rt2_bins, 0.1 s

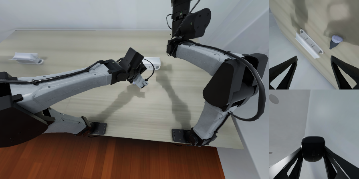R 517 -108 510, 52 23 82, 85 -26 -46, 52. L 358 20 154, 59 -28 -76, -43 68 -59, 88. Camera 56 4 564, 39 7 -92, 8 -100 -4

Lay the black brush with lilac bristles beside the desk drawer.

0 126 120 138 125 113 124 135 127 127 121 147 134 127 26
